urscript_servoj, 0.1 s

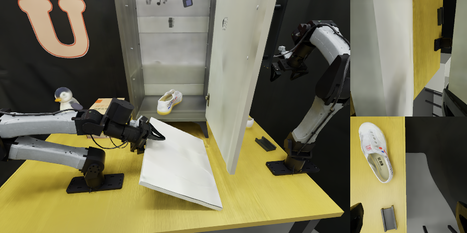R joints -13 77 98 -83 -5 -12, 274 -446 306, 48 -2 -88, 0 -100 2, 98. L joints -80 29 22 -25 1 -81, 42 157 147, 14 -84 -53, -6 -54 84, 56. Camera -475 141 550, 87 -8 -49, -10 -100 -1
servoj([-0.2275, 1.3361, 1.7144, -1.4552, -0.0890, -0.2044]) # right
rq_move(0) # right
servoj([-1.3879, 0.5127, 0.3921, -0.4339, 0.0175, -1.4136]) # left
rq_move(110) # left

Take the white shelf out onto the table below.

servoj([-1.3555, 0.4726, 0.2939, -0.5282, 0.0539, -1.3553]) # left
rq_move(75) # left
